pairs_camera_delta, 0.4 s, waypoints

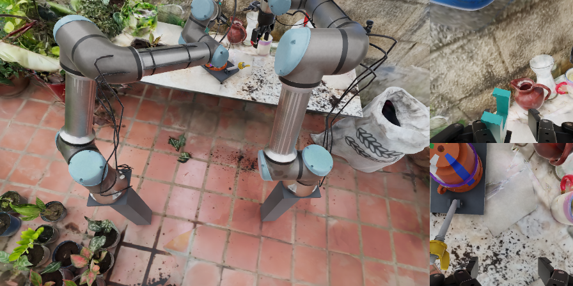R 223 -489 1156, -3 50 87, 70 -61 37, 78. L 11 -605 1096, 19 -43 88, 80 59 11, 52. Camera 947, 2 -49 -87

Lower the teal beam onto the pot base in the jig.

R: position x=+21 y=-10 z=+6 rotation rx=+0.1 ry=+0.1 rz=-0.1 grip=-1 | L: position x=+54 y=+98 z=+37 rotation rx=+8.0 ry=-18.2 rz=+37.5 grip=+1
